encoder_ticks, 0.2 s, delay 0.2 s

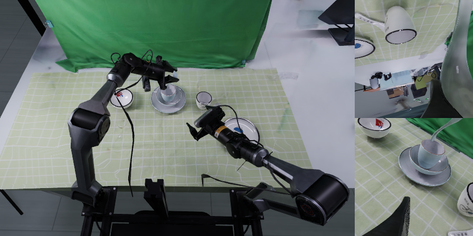R joints 34 73 -28 -3 -18 -16, 293 -93 170, 73 50 -46, 64 -73 23, 98. L joints -17 119 -105 -52 56 -90, 467 9 212, 27 -77 -57, 96 18 22, 38. Camera -108 4 880, 48 -1 -87, 1 -100 3
2433,2879,1728,2011,1845,1865,98,1850,3398,850,1459,2680,1028,38

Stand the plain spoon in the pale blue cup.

2433,2879,1728,2011,1845,1865,99,1848,3408,947,1394,2613,1148,0
